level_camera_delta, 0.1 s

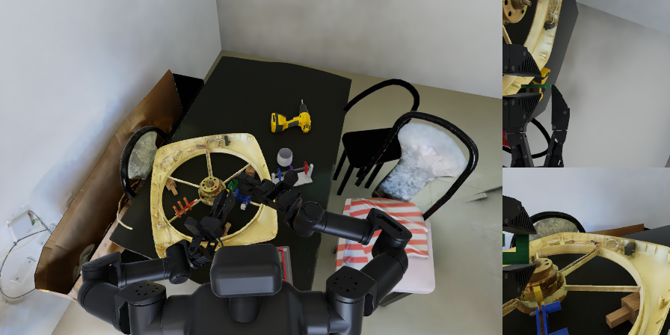R -68 978 611, -72 39 57, 24 92 -32, 39. L -107 977 555, 35 -5 93, 87 -34 -35, 22. Camera 1185, -1 82 57, 100 2 0

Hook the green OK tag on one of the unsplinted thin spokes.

R500500500500500500461 L504499506500500500499
